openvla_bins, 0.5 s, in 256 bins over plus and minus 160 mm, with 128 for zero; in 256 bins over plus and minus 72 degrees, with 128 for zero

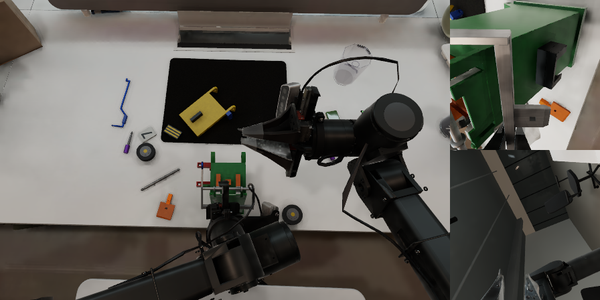R 38 -18 433, -100 -1 -1, -1 71 70, 17. L -16 118 585, -18 -26 95, -2 97 26, 7. Camera 756, 0 -35 -94

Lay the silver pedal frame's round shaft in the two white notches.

128 128 128 128 128 128 54 128 129 131 128 128 128 0
